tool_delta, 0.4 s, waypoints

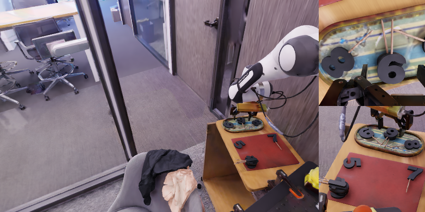R 402 818 806, 0 100 -1, -98 0 18, 77. Camera 839, -6 64 77, 100 10 0

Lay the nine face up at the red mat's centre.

R500501500500500500459
